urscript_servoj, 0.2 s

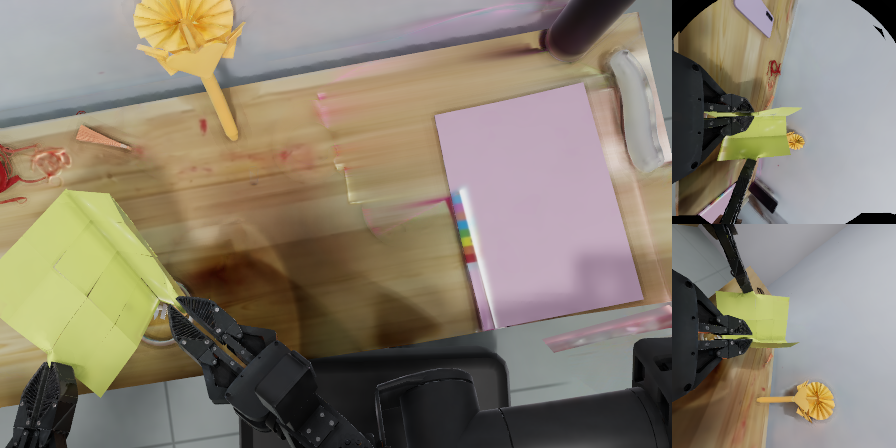R joints -36 -26 97 -120 -56 -3 -46, 263 206 170, 55 77 -32, 68 -63 -36, 9. L joints 82 17 20 -132 47 -18 -15, 191 352 169, 95 -7 -31, 5 -94 35, 9. Camera 301 5 852, 8 6 -100, 0 -100 -6
servoj([-0.6311, -0.4607, 1.6929, -2.0996, -0.9818, -0.0556, -0.8109]) # right
rq_move(235) # right
servoj([1.4385, 0.2966, 0.3477, -2.3079, 0.8290, -0.3217, -0.2642]) # left
rq_move(235) # left

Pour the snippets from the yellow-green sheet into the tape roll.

servoj([-0.6274, -0.4602, 1.6958, -2.0991, -0.9732, -0.0607, -0.8120]) # right
rq_move(255) # right
servoj([1.4537, 0.3385, 0.3397, -2.3057, 0.8465, -0.3435, -0.2410]) # left
rq_move(255) # left
